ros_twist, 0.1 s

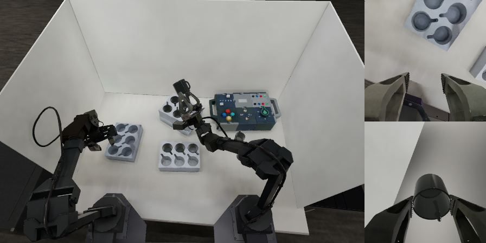R 407 -21 416, 68 44 58, -73 40 56, 47. L 263 323 242, 1 -1 -100, 39 -92 1, 46. Camera -104 -24 1030, 53 2 -85, 0 -100 -2

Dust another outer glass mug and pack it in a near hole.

right_twist: {linear: {x: 0.000, y: 0.000, z: 0.000}, angular: {x: 0.00, y: 0.00, z: 0.00}}
right_gripper: {position: 0.036}
left_twist: {linear: {x: 0.000, y: 0.000, z: 0.000}, angular: {x: 0.00, y: 0.00, z: 0.00}}
left_gripper: {position: 0.046}
